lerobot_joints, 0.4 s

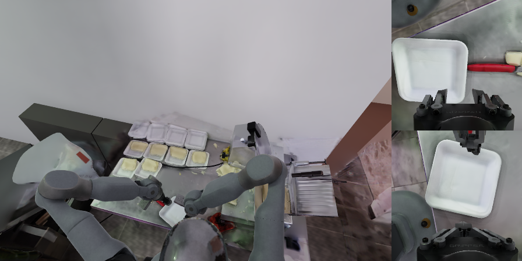R joints -134 -88 79 113 133 -33 27, 319 42 84, 11 9 -99, 93 -36 7, 0. L joints 133 37 -65 -120 59 -28 26, 401 174 80, 21 -20 -96, 54 84 -6, 46. Camera -71 0 1248, 66 4 -75, 8 -100 2
{"right_j1.pos": -134.1, "right_j2.pos": -87.9, "right_j3.pos": 78.5, "right_j4.pos": 113.3, "right_j5.pos": 132.5, "right_j6.pos": -33.1, "right_j7.pos": 27.4, "right_grip.pos": 0, "left_j1.pos": 132.7, "left_j2.pos": 36.9, "left_j3.pos": -64.8, "left_j4.pos": -119.9, "left_j5.pos": 58.7, "left_j6.pos": -28.4, "left_j7.pos": 26.1, "left_grip.pos": 45}

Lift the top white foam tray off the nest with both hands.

{"right_j1.pos": -136.1, "right_j2.pos": -88.7, "right_j3.pos": 78.9, "right_j4.pos": 112.1, "right_j5.pos": 133.3, "right_j6.pos": -33.0, "right_j7.pos": 29.3, "right_grip.pos": 0, "left_j1.pos": 132.1, "left_j2.pos": 38.1, "left_j3.pos": -63.6, "left_j4.pos": -120.3, "left_j5.pos": 60.2, "left_j6.pos": -27.5, "left_j7.pos": 25.7, "left_grip.pos": 45}
